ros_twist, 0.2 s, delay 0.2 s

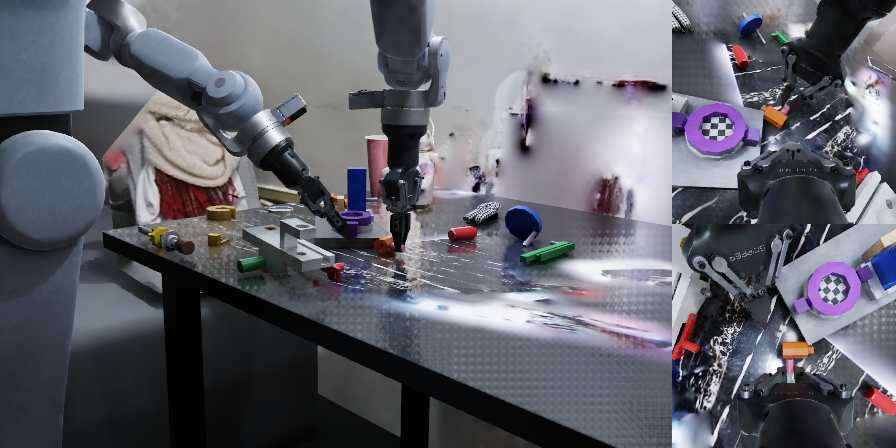R 512 -189 19, -3 1 -100, 92 39 -2, 11. L 453 -145 29, 35 -62 -70, -58 -74 36, 0. Camera -278 -1018 304, 61 76 -22, 78 -62 0

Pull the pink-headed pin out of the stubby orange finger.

right_twist: {linear: {x: 0.019, y: 0.000, z: 0.001}, angular: {x: 0.00, y: -0.03, z: -0.69}}
right_gripper: {position: 0.000}
left_twist: {linear: {x: 0.000, y: 0.000, z: 0.000}, angular: {x: 0.00, y: 0.00, z: 0.00}}
left_gripper: {position: 0.000}
